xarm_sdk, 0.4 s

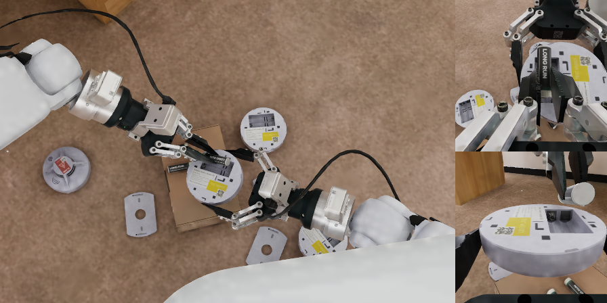R 363 23 217, 49 85 -18, 87 -50 0, 97. L 387 18 251, -42 -74 -52, -87 50 -1, 13. Camera 102 37 1192, 30 -5 -95, -16 -99 0
right.set_servo_cartesian([362.6, 23.3, 217.3, 178.9, -79.7, 61.0])
right.set_gripper_position(837)
left.set_servo_cartesian([387.0, 18.2, 251.2, -179.1, -58.6, -120.6])
left.set_gripper_position(116)

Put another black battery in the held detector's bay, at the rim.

right.set_servo_cartesian([363.6, 24.5, 217.3, 178.8, -79.7, 61.1])
right.set_gripper_position(487)
left.set_servo_cartesian([388.7, 16.1, 249.2, -178.8, -58.9, -121.0])
left.set_gripper_position(0)
